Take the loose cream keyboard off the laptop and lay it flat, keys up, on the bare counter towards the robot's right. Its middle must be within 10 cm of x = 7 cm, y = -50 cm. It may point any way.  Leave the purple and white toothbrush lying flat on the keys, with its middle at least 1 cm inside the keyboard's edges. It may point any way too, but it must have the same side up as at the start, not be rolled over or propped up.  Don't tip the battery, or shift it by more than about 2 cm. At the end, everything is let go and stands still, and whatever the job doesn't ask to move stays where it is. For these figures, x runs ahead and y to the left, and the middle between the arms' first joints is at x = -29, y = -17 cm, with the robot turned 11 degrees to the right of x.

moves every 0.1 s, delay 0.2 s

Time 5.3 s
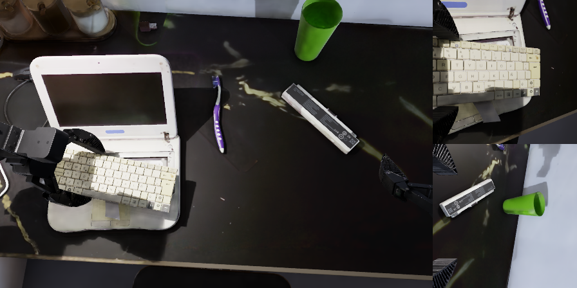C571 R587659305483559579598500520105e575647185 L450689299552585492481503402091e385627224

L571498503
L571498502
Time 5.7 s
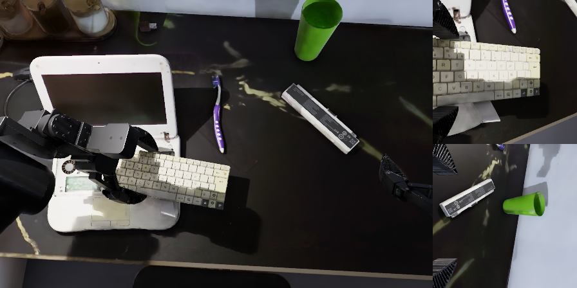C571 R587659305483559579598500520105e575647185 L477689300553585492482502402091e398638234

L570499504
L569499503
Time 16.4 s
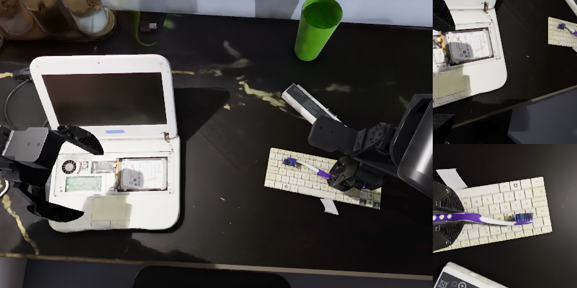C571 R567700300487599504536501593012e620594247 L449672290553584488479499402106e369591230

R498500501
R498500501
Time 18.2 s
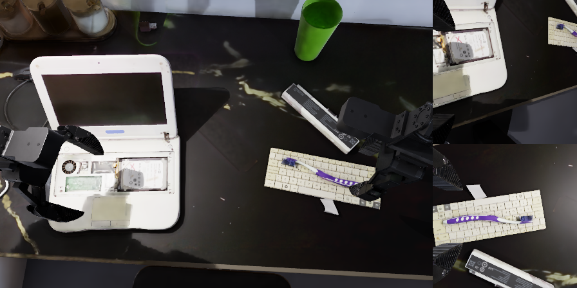C571 R573676298487599505536500593072e626584238 L449672290553584488479499402106e369591230

hold
hold
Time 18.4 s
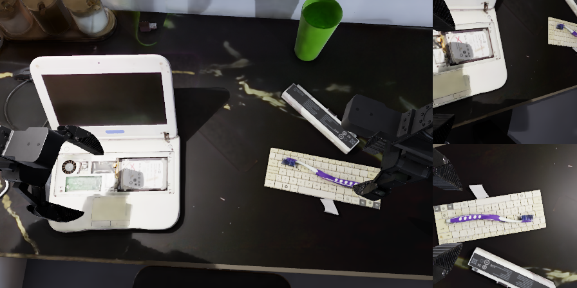C571 R573675298487599505536500593072e626583238 L449672290553584488479499402106e369591230

hold
hold
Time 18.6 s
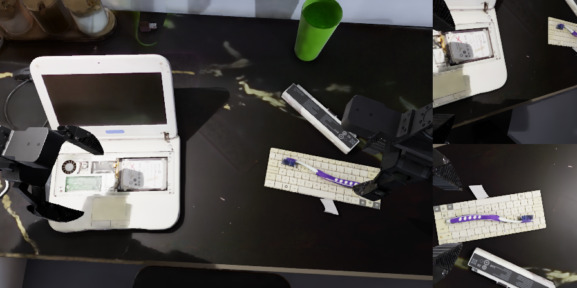C571 R573675298487599505536500593072e626583238 L449672290553584488479499402106e369591230

hold
hold
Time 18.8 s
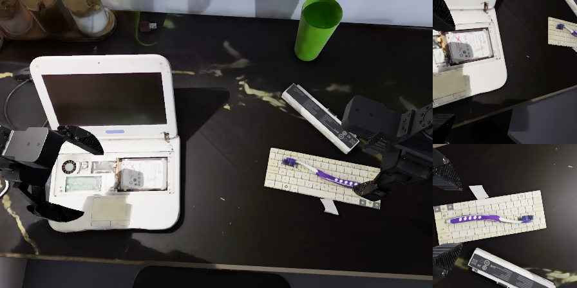C571 R573675297487599505536500593072e626583237 L449672290553584488479499402106e369591230

hold
hold
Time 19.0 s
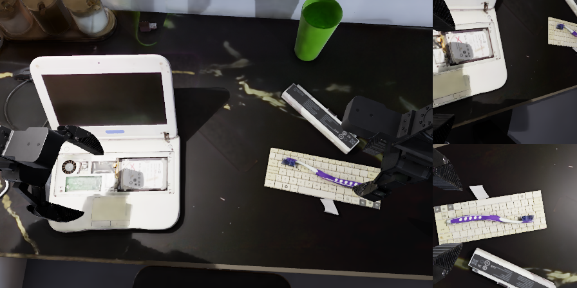C571 R573675297487599505536500593072e626583237 L449672290553584488479499402106e369591230

hold
hold
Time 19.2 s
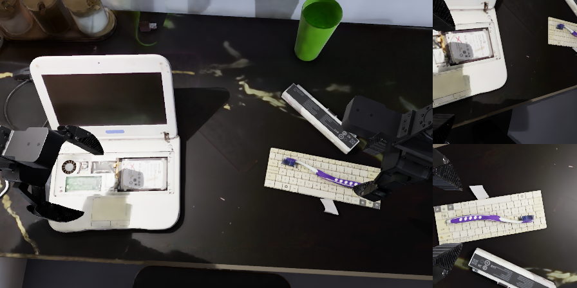C571 R573675297487599505536500593072e626583237 L449672290553584488479499402106e369591230

hold
hold
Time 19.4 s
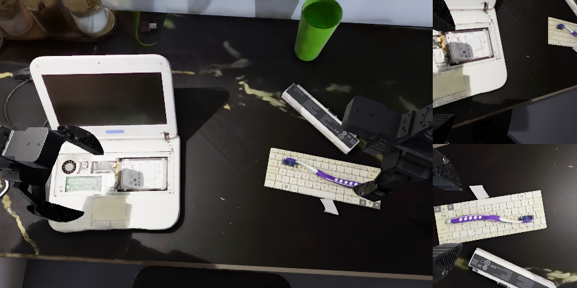C571 R573675297487599505536500593072e626583237 L449672290553584488479499402106e369591230

hold
hold
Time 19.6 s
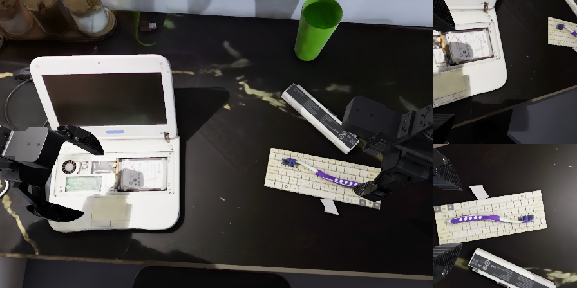C571 R573675297487599505536500593072e626583237 L449672290553584488479499402106e369591230

done
